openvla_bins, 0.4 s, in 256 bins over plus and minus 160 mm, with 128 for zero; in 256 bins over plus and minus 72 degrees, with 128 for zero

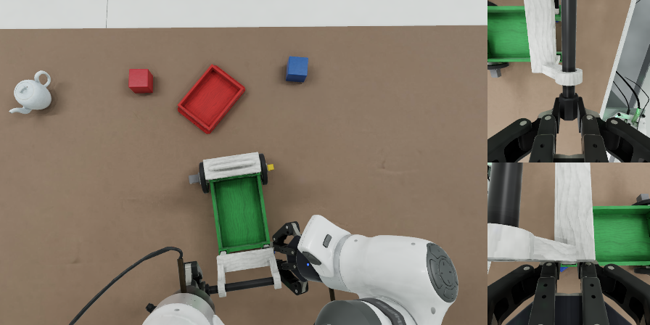R 55 192 689, -57 17 81, -13 -99 11, 23. L -78 232 591, -1 12 99, 14 98 -12, 22. Camera 873, 0 -12 -99

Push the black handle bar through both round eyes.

129 127 128 128 128 128 0 137 127 129 128 128 128 1
